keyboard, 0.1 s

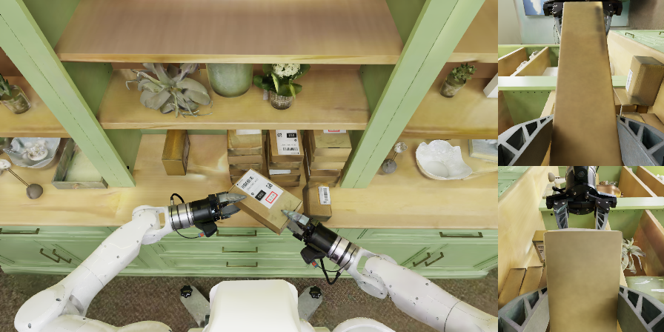R 104 867 387, -81 0 58, 0 -100 0, 48. L -28 865 433, 97 0 26, -1 100 1, 48. Camera 1085, -1 84 54, 100 1 0

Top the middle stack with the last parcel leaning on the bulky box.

R> x45 L> x43
